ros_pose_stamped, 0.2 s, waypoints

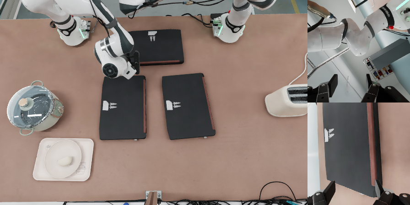R 213 -132 86, -66 12 -74, 75 0 -67, 76. L -36 167 391, -14 99 1, -52 -7 -85, 58. Camera 854 30 1052, -34 -1 -94, 1 100 -2
right_pose: {position: {x: 0.2132, y: -0.1322, z: 0.0857}, orientation: {x: -0.675, y: -0.644, z: 0.213, w: 0.290}}
right_gripper: {position: 0.0763}
left_pose: {position: {x: -0.0358, y: 0.1666, z: 0.3914}, orientation: {x: -0.689, y: 0.144, z: 0.243, w: 0.668}}
left_gripper: {position: 0.0575}

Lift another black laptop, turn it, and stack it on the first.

right_pose: {position: {x: 0.2133, y: -0.1320, z: 0.0856}, orientation: {x: -0.675, y: -0.645, z: 0.212, w: 0.290}}
right_gripper: {position: 0.0765}
left_pose: {position: {x: -0.0153, y: 0.1932, z: 0.3990}, orientation: {x: -0.725, y: 0.071, z: 0.319, w: 0.606}}
left_gripper: {position: 0.0569}
